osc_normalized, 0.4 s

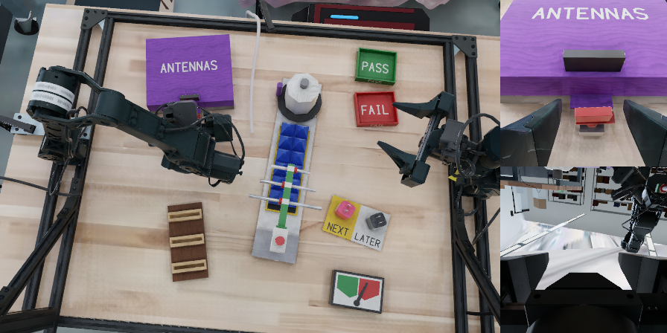R 56 -224 193, 32 95 3, -94 32 -8, 80. L 107 189 35, 78 11 -61, 15 -99 0, 54. Camera -258 27 964, 26 2 -97, 8 -100 0

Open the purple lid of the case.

[0.000, 0.000, 0.000, 0.000, 0.000, 0.000, -1.00, 0.026, 0.007, -0.041, 0.000, 0.000, 0.000, -0.36]
